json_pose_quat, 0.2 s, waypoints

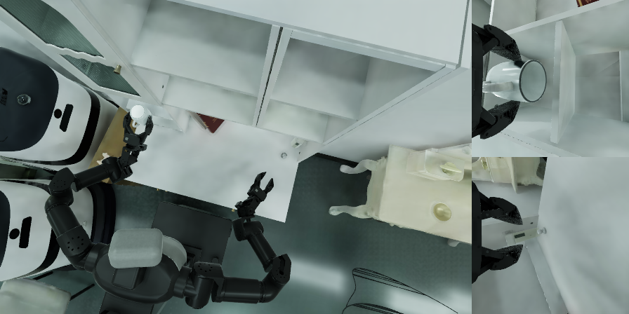R 495 -412 131, 81 -30 -50, 47 84 27, 44. L 619 272 333, 95 -8 30, 8 100 0, 81. Camera 337 -275 1533, 15 4 -99, 25 -97 0
{"right": {"position": [0.495, -0.412, 0.131], "rotation": [0.499, 0.283, 0.819, -0.009], "gripper": 0.044}, "left": {"position": [0.619, 0.272, 0.333], "rotation": [0.807, 0.024, 0.589, -0.032], "gripper": 0.081}}

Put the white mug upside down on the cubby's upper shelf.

{"right": {"rotation": [0.498, 0.284, 0.819, -0.009], "gripper": 0.045}, "left": {"position": [0.667, 0.269, 0.332], "rotation": [0.808, 0.024, 0.587, -0.030], "gripper": 0.067}}
